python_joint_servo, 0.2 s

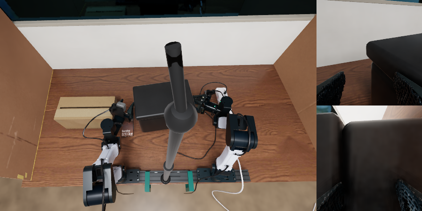R joints -7 104 36 63 -71 86, 381 -144 191, 45 89 -6, -3 -5 -100, 63. L joints 5 67 15 52 28 -1, 344 209 236, 93 -38 1, -38 -93 0, 60. Camera -90 42 1019, 47 0 -88, -1 -100 -1
right.servo_j([-0.121, 1.821, 0.635, 1.096, -1.240, 1.493])
right.gripper.move(0.063)
left.servo_j([0.079, 1.162, 0.267, 0.909, 0.495, -0.015])
left.gripper.move(0.060)

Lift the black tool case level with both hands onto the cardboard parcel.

right.servo_j([-0.116, 1.821, 0.625, 1.103, -1.229, 1.493])
right.gripper.move(0.065)
left.servo_j([0.102, 1.240, 0.243, 0.972, 0.518, -0.001])
